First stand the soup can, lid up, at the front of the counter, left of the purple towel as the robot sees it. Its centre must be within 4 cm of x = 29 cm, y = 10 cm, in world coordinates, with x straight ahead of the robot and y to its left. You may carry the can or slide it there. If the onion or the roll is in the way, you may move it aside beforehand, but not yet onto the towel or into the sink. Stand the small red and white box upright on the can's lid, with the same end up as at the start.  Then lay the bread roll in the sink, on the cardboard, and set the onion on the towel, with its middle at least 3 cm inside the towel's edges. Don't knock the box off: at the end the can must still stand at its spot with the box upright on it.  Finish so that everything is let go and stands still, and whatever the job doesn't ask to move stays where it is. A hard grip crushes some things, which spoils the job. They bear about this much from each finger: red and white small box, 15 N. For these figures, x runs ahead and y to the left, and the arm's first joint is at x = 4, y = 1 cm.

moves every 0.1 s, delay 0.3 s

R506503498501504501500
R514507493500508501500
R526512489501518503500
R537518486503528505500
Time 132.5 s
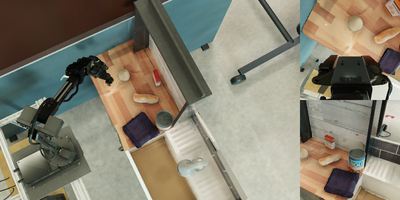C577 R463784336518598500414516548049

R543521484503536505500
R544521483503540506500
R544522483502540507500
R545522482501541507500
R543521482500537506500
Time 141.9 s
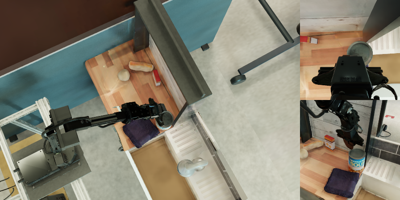C577 R516786301534592518457498590000

R510513486501501498500
R503510494
R501504498
hold
hold
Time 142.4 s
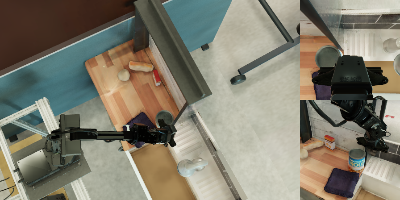C577 R524788289541589520454501589000

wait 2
R500507501
R500514502
R499522502
R498528502
R496522507
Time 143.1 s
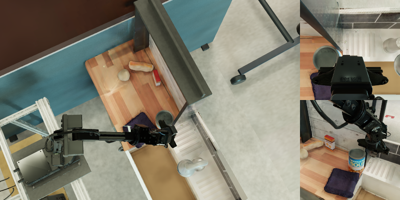C577 R525790289542588520455501589000

R492513511
R490504518
R487502524
R486499527
R486499528
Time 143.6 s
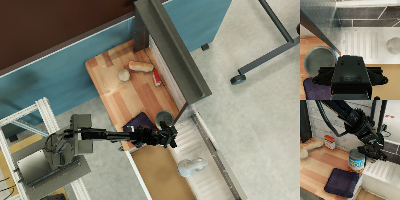C577 R525797291543588520456501590000

R486499528
R486497528
R487497525
R489498522
R493498514
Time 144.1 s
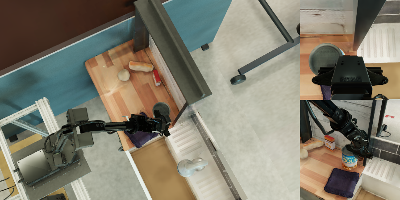C577 R519799301541589519458500591000

R496498507
R497498503
R497498503
R497498503
R498498503
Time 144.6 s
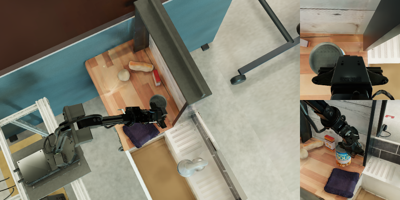C577 R517799306541589520456500590000

R498499503
R499499502
hold
hold
hold
R500495497500504500500
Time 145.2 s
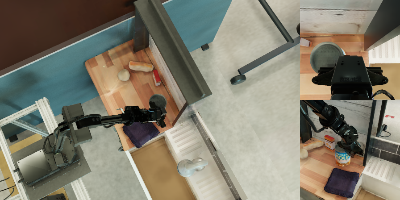C577 R516799307541589520456500590000

R501490493500508500500
R503484492499516501500
R504481490499524503500
R504484495500530504540
R504487499500535503540
R504492502500535503538
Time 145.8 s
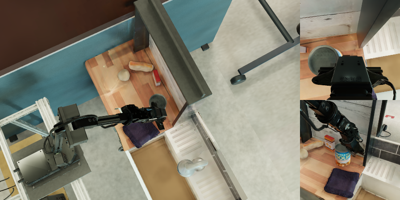C577 R515795303541591509480500598000

R503495504500535504519
R503499504500536504506
R503504504500536504500
R503507504500534504500
R504509505501532504500
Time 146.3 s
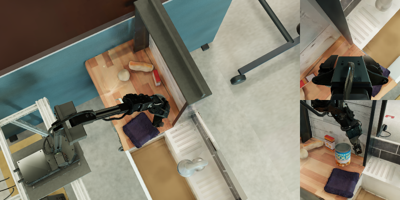C577 R517789302534593484548497588048

R502515503501523504500
R501520501500514503500
R498521502499507503500
R496520504499502502500
R494511510500499501500
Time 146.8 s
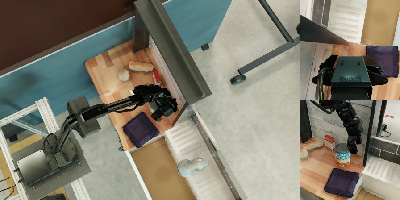C577 R519793303521594473583498556048

R492504513500496501500
R493501518500487501500
R495501522500480500500
R494501522500475501500
R492501522500473501500
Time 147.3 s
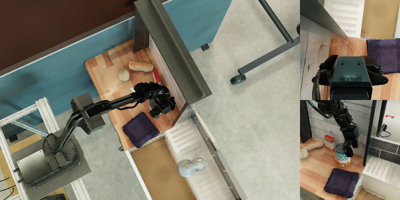C577 R517797308520594473581499559048

R491502520500472501500
R490499520500472500500
R488499518500473500500
R486499517500472500500
R484500515500473500500
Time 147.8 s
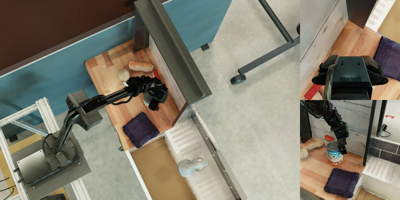C577 R513799319529594485545500589048

R482499514500473500500
R479500511500475501500
R477500509500476501500
R476500506500478500500
R474499503500480500500
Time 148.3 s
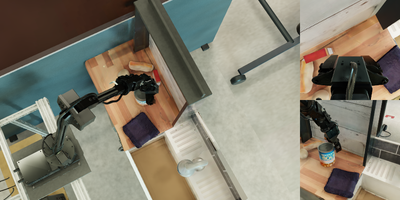C577 R506798326534594500497501600048

R474499499500483501500
R474499498500485500500
R474499495500487500500
R474499494500487500500
R478499494500490500500
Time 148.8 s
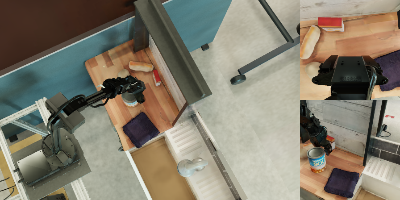C577 R493799327531594511464501593048

R482499495500493500500
R491499498501496500500
R497499500
hold
hold
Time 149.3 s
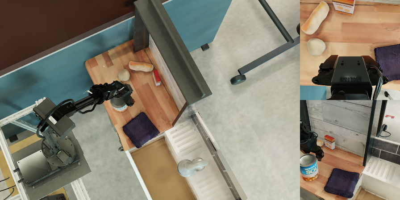C577 R484799325529594516450501587048

hold
R507498503
R515494507
R529492516500504499500
R542490525500508498500
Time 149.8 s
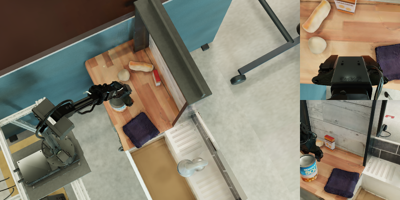C577 R483799325529594516449501586048

R546492528500513497500
R545494528501517497500
R533497520500511498500
R522501513499507499500
R511502504499504500500
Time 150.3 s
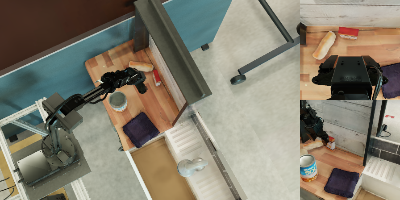C577 R501791339537592516462499593048

R504503499
R502503498
R502503497
R502503498
R502502498
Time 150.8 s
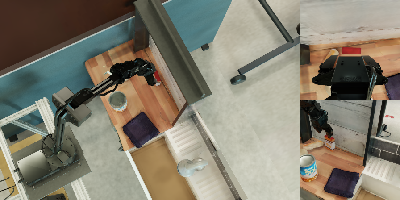C577 R506791342539591515467499594048

R501502498
R501501498
R502501498
hold
hold
hold
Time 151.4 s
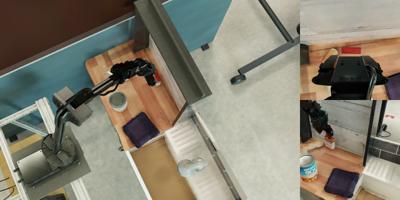C577 R507791342538591514467499594048

hold
R501504501
R503508501
R504511501
R506511502
R506510503
R506510503
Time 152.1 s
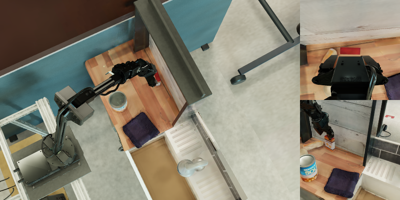C577 R507794341537592512467501595048

R504506502
R503501502
R502500502
R502500501
hold
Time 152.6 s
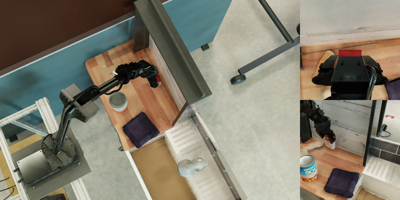C577 R509798342537592512467501595048

R501499502
hold
hold
hold
R502504501
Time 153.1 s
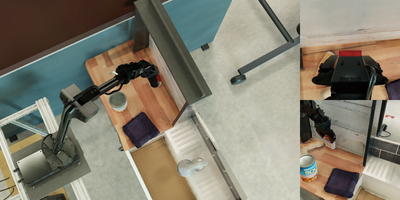C577 R509798342537592513468500595048

R503508501
R504510501
R505509501
R503506500500501500495
R501502500500501500495
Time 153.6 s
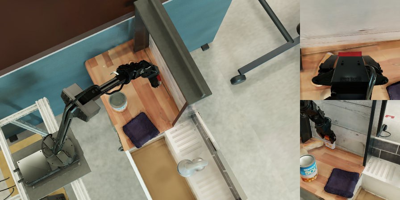C577 R510800343537592513467500595048

R500500501500500500491
R501500500500500500492
R500500500500500500495
hold
hold
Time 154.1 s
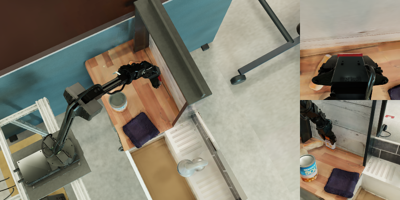C577 R511802343538592513468500595041

R500500500500500500506
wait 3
R497494498
R493488496
R483474489500501500500
R474462485500503500500
R465452480500506500500
R458450477500508500500
R451454475501509499500
R448459473501510499500
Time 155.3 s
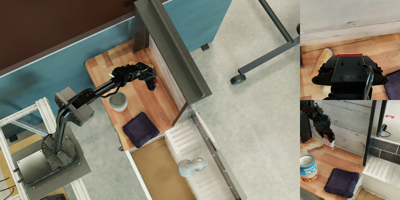C577 R504790336538592510475500597041

R449475473500508500500
R452489476501505499500
R464501482500502500500
R476505489500500500500
R488504494
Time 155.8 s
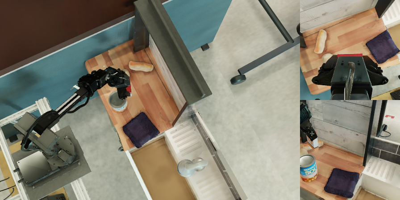C577 R480776323539592503494499600041

R494500498
R497499500
R497499500
R497499499
R497499499
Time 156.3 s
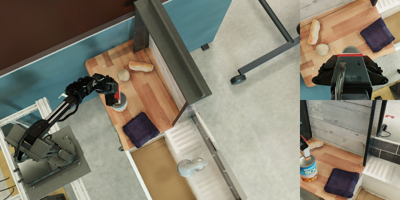C577 R475777320539592502495500600041

R497500500
hold
hold
hold
hold
R501507500
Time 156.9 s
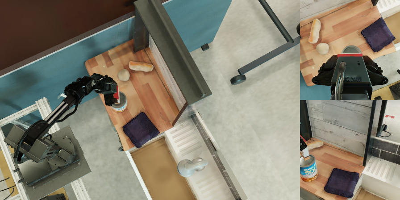C577 R474777320539592503494499600041

R501514499
R500516499
R500514499
R500510499499500501514
R500505500499500500508
R501502500499500500505
R501502500
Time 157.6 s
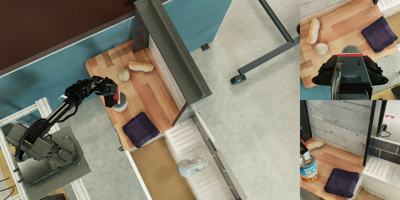C577 R474781320540592504494499600043

R500502501
R500502501
hold
hold
hold
